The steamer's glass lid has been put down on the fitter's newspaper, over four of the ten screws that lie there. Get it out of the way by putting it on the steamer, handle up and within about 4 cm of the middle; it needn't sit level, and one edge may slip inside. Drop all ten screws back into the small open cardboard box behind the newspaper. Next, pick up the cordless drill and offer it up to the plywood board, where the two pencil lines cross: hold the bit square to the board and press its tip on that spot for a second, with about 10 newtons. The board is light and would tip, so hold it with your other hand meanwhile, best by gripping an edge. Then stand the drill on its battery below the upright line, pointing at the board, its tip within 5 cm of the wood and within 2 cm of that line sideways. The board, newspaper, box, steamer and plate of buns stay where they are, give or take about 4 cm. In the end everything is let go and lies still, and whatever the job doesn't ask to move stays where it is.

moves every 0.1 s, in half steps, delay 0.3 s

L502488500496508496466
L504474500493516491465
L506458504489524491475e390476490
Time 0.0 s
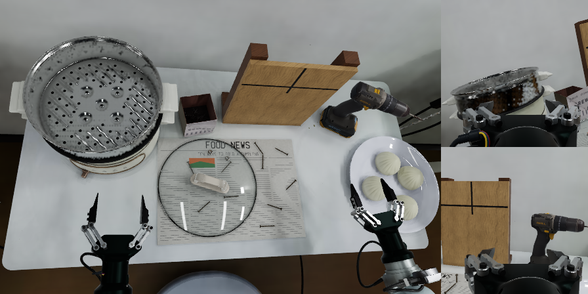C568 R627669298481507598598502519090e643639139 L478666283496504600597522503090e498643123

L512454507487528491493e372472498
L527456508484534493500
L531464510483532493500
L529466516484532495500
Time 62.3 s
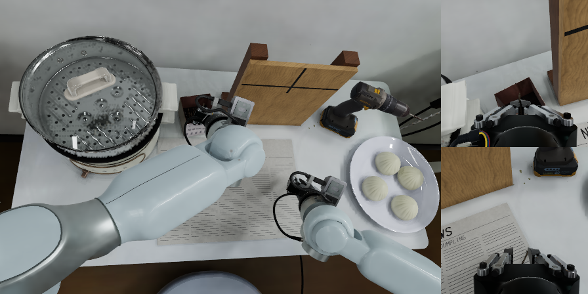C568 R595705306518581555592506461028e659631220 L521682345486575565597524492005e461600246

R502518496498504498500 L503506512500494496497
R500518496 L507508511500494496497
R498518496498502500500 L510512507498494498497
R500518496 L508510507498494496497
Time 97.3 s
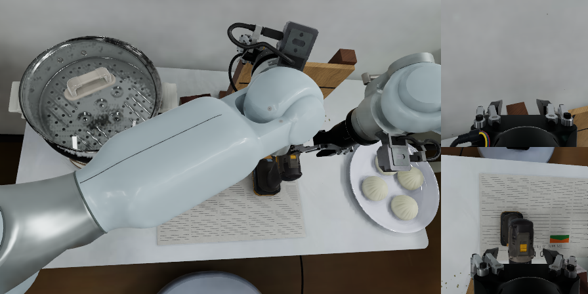C568 R575653305484599504401485495079e654548252 L545623356513557581599499485061e458583249

hold
hold
hold
hold
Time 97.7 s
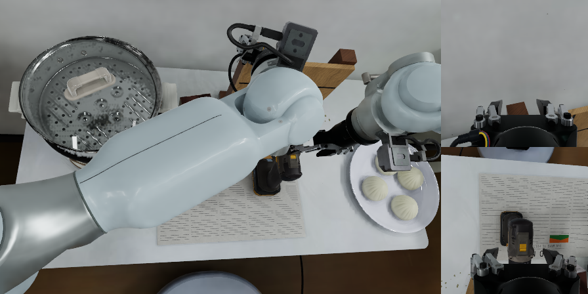C568 R575653306484599504401484495079e654548252 L545623356513557581599499485061e458583249

hold
hold
hold
hold
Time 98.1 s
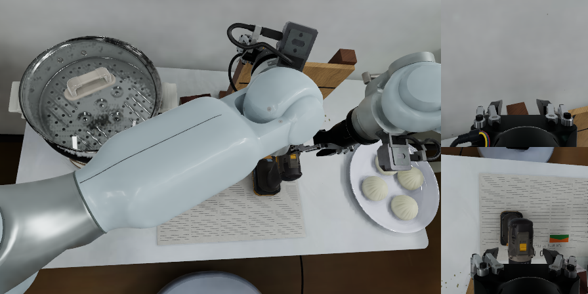C568 R575653306484599504401484495079e654548252 L545623356513557581599499485061e458583249

hold
hold
hold
hold
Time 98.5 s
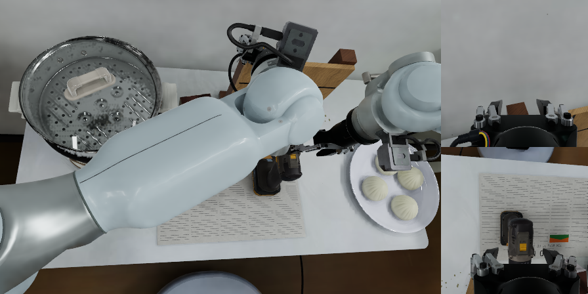C568 R575653306484599504401484495079e654548252 L545623356513557581599499485061e458583249

done
